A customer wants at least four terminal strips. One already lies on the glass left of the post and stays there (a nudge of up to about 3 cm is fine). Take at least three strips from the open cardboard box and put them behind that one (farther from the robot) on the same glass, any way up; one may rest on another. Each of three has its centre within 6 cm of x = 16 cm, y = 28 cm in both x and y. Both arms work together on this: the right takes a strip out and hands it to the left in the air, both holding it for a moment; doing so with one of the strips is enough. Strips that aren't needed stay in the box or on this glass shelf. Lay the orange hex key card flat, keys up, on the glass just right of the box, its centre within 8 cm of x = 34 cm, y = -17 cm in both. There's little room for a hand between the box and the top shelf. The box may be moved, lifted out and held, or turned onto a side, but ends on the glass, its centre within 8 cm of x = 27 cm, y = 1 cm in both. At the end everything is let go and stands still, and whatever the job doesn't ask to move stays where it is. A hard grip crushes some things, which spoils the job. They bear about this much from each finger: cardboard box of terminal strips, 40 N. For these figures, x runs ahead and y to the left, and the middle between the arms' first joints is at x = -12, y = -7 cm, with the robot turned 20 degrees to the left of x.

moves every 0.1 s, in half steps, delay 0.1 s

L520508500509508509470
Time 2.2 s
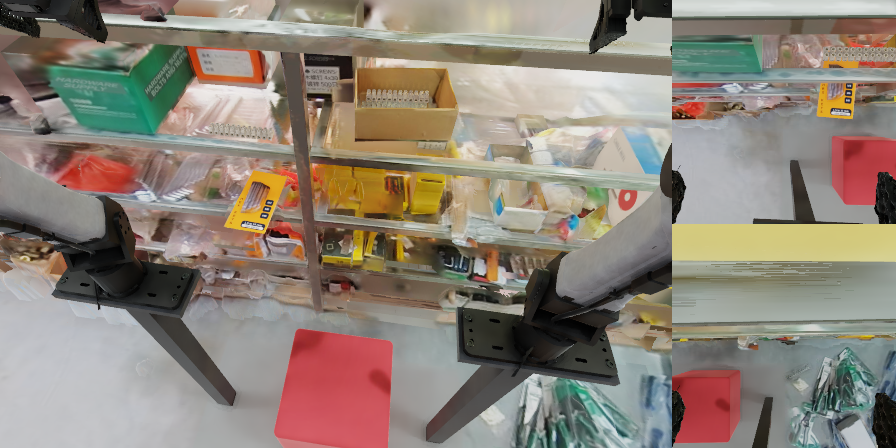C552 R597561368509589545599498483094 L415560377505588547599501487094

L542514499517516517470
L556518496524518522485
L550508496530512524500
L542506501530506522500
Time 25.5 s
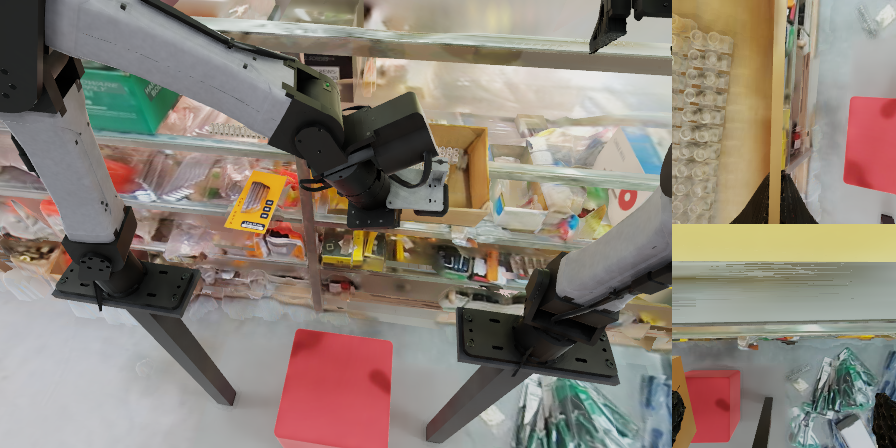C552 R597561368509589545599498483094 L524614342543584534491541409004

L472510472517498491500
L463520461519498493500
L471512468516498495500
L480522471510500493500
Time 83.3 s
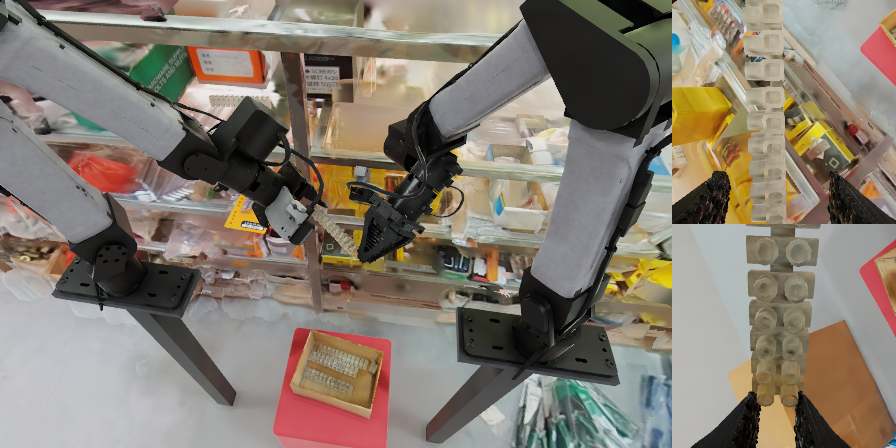C552 R514630334441564451551577539020 L494631357565575511437561452050

L511498511504496494500
L509496509504496494500
L505500510
L505500508
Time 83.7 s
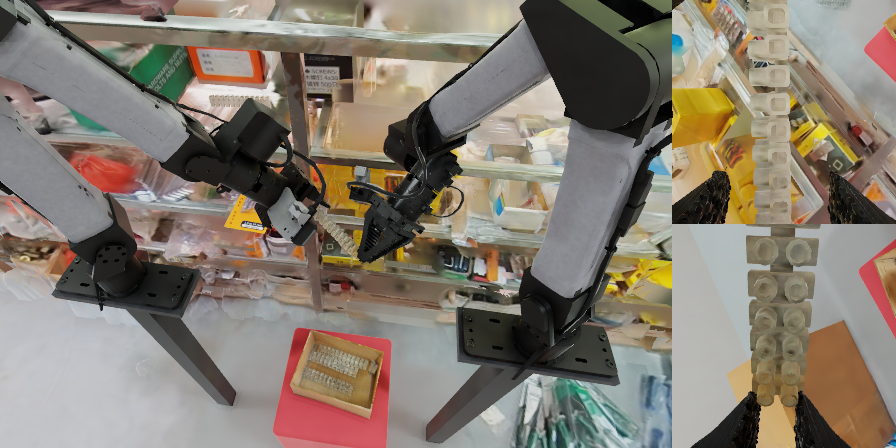C552 R513630334441564451551576539020 L495630358566574512438563453050

L503502508
L500502506
L498504504
L496504500
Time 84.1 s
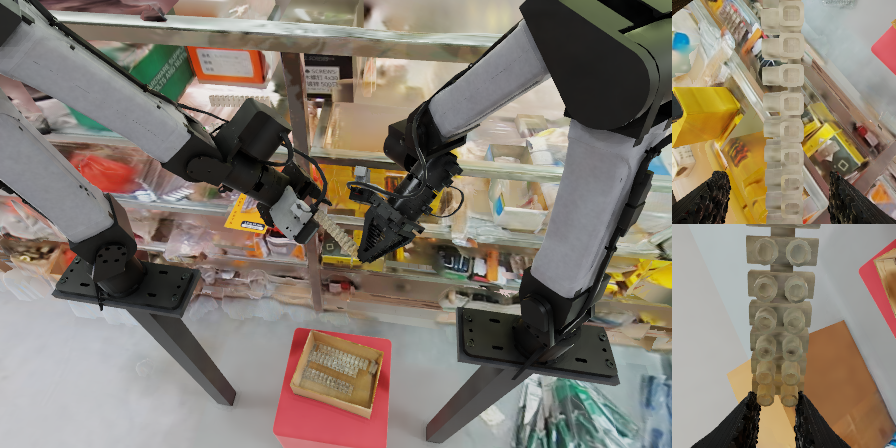C552 R514630334441564451551576539020 L497630359567573513440564453050

L494506498
L494508498
L492508497
L494506496
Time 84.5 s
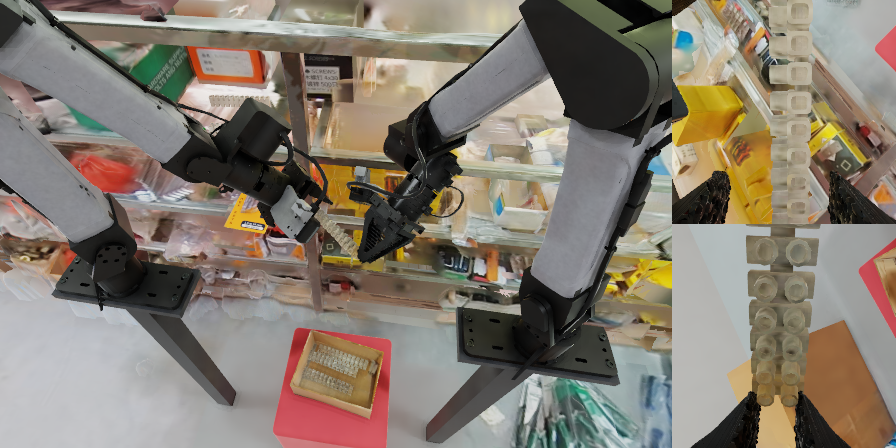C552 R514630334441564451551576539020 L496630359567573514440565453050

L496504498
hold
hold
L500500498498500502460
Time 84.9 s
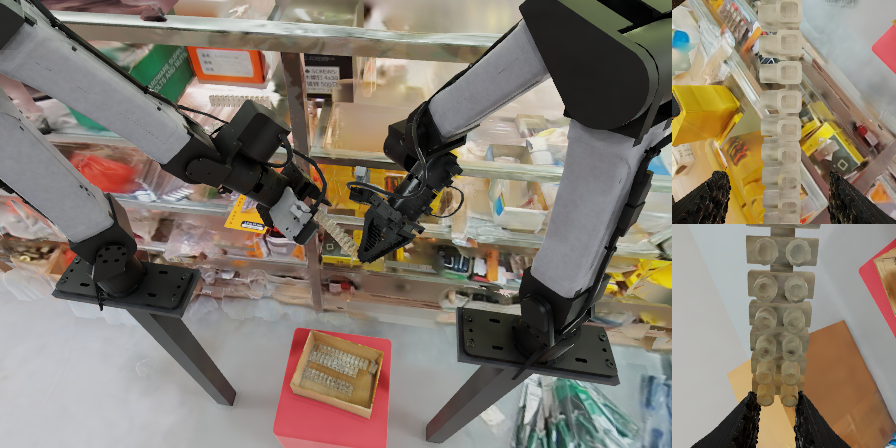C552 R514630334441564451551576539020 L496630358567573514440564453050

L498502498498500502460
L498502498498500502477
L500500500500500500492
L500500498500500500492
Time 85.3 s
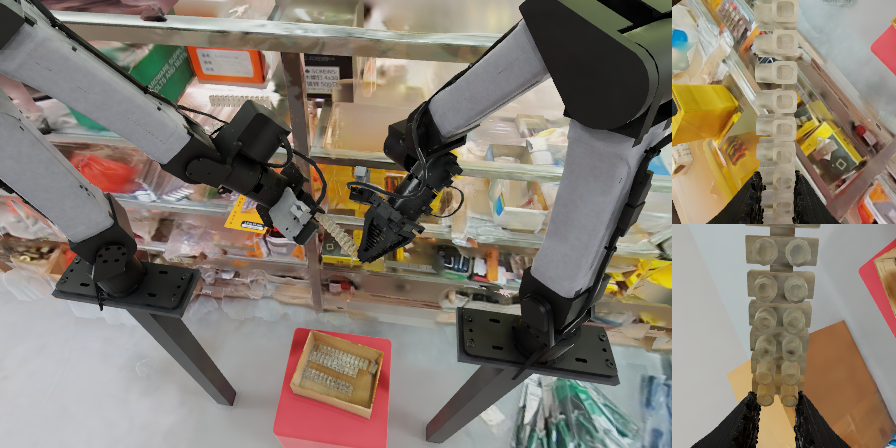C552 R514630334441564451551576539020 L496631358567573514440564452016

L500500498500500500492
R500500500500500500515
R500500500500500500515
R500500500500500500511
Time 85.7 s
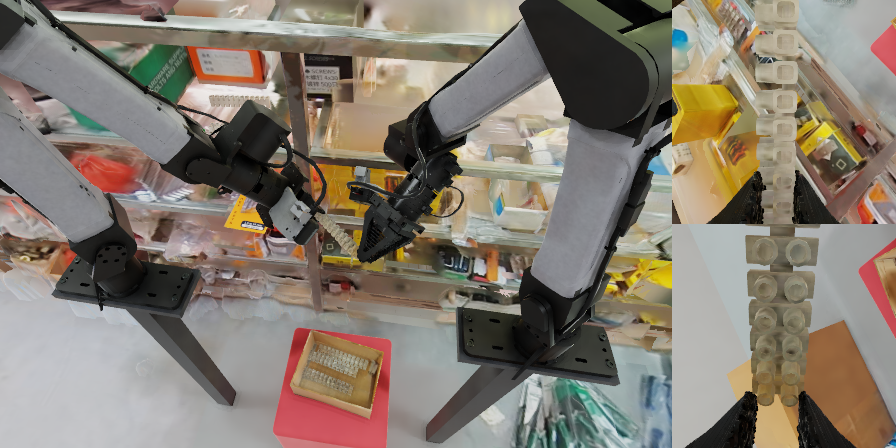C552 R514630334441564451551576539034 L496631358567573514440564452016

hold
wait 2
R522480504498498500500
R545462509498496498500
R551458506496494498500
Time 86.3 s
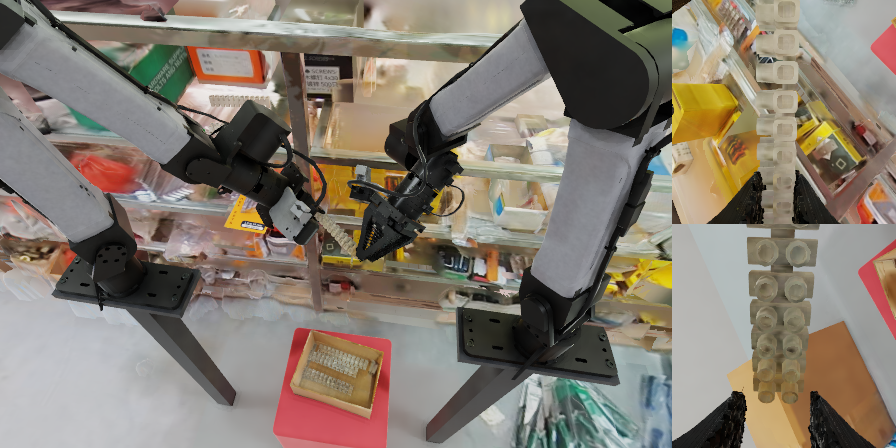C552 R516628338440564453551577539034 L496631358566573514440564452016

R567478481508490495500
R579496458518486495500
R571500455520486496500
R544528469523486492500 L473488508502490500490
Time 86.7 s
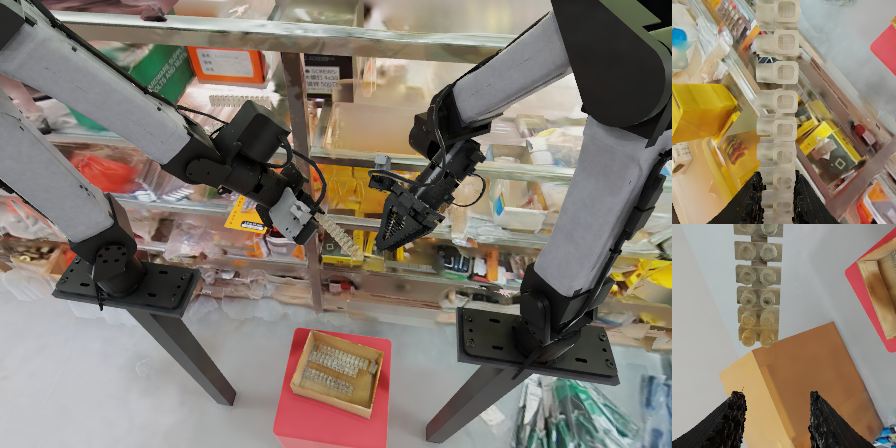C552 R525627337441568456552573544034 L496631358566573514440564452016

R517556487529484490500 L445478514504480500490
R506566494529486490500 L435472519504476500490
R496572500533486489500 L428468526504470500490
R490576503533486489500 L420474528502468504490
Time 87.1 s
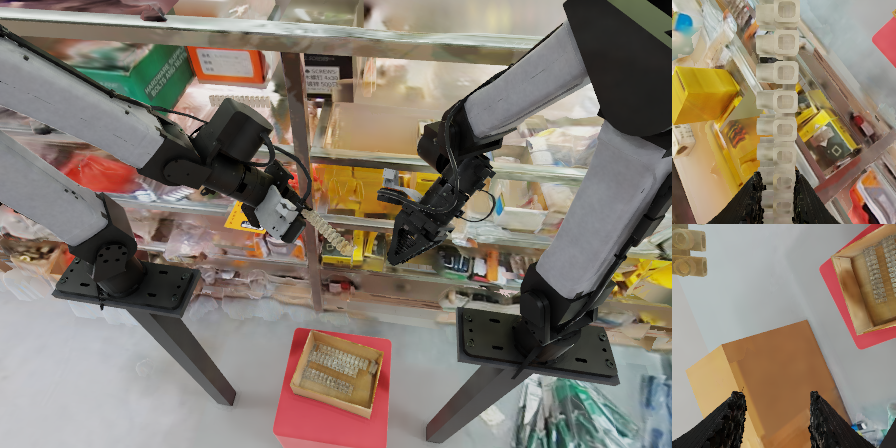C552 R526635336446575462551565556034 L488626359567571521445566449016

R492570501527488488500 L423486520500470506490
R490576499527488488500 L421480522502470504490
R488580501529490488500 L420478524504470502490
R492568499523492488500 L434482523504474502490
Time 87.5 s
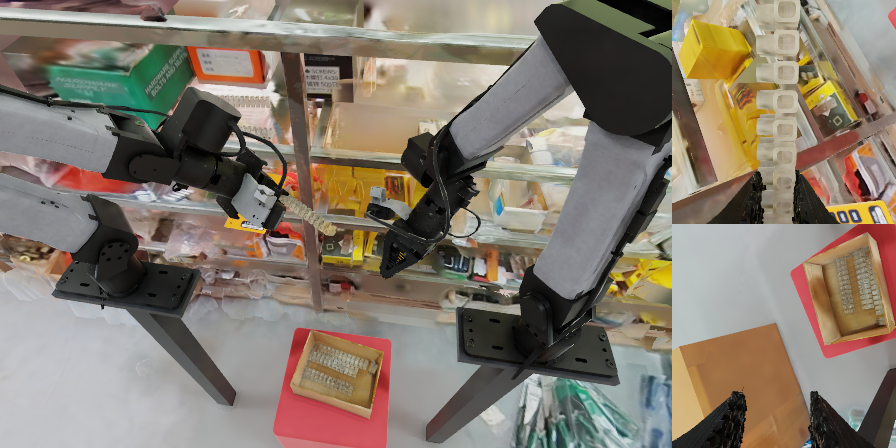C552 R524646335453582468550555567034 L477621363564569534454569444016

R486568501525492488500 L436476527508476497490
R478570506529492490500 L432476531508476497490
R484562499525492490500 L440482527508480497490
R482564497525494490500 L448472530514484493490
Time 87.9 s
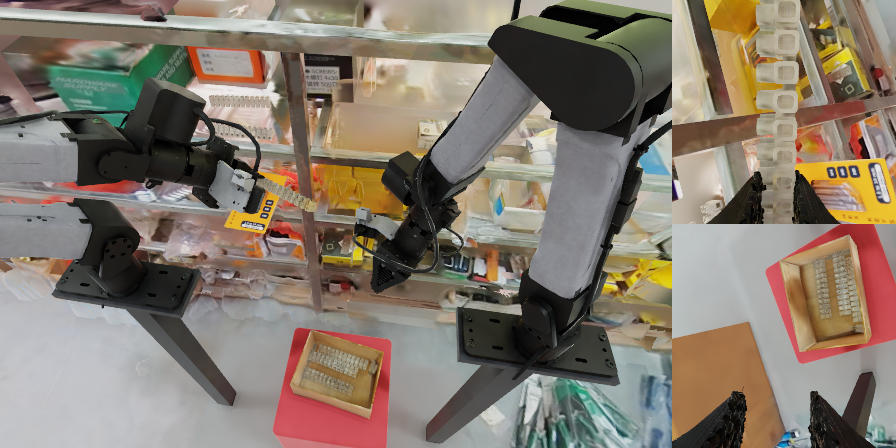C552 R521656334460587473548545575034 L467616369560564548468574441016

R476566504529494490500 L450470532515488493490
R476562500527494490500 L452474532514488493490
R474564498527494490500 L455470538517490493490
R470566498531494490500 L457470539519490493490
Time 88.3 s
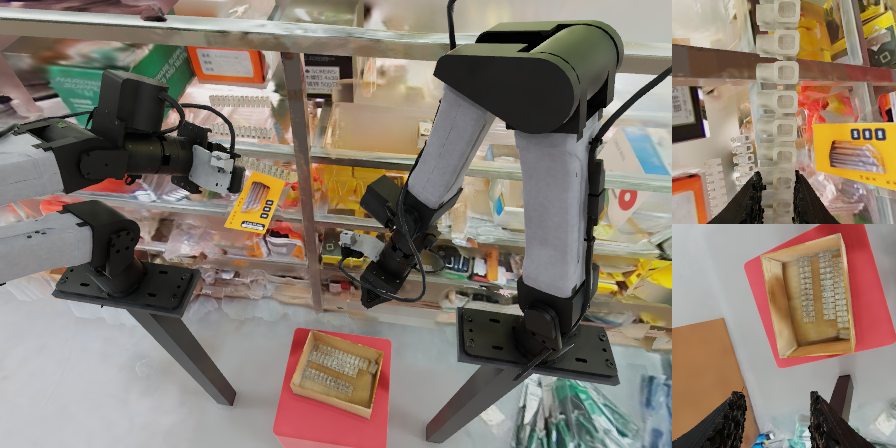C552 R517665332466592480546535582034 L458611375556557560478580444016

R468570496531494488500 L453470546522488494490
R462572495531492488500 L454464550526488494490
R452570502533492489500 L456460553530490494490
R444570504535492491500 L452458556532488494490
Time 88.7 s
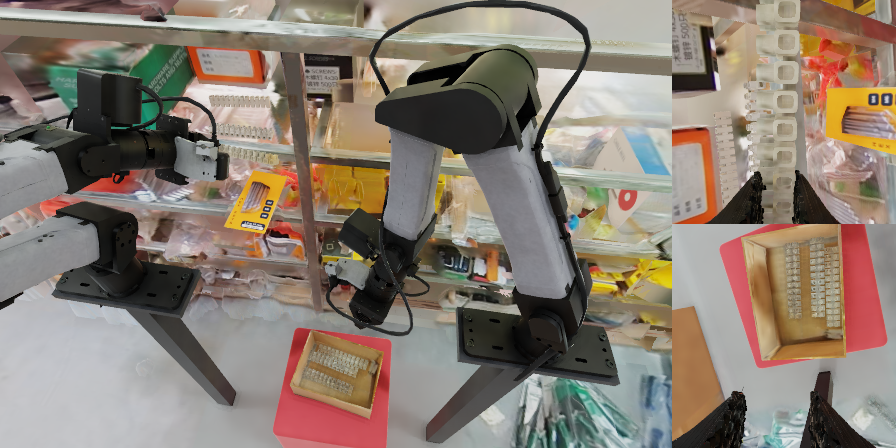C552 R513678328476596486541523588034 L448610382547554570487583445016

R459546509530496496500 L473462542526496496490
R464546507526496496500 L473470538522496496490
R464554503526494494500 L467476539520494496490
R457570493525488492500 L449482546518486499490
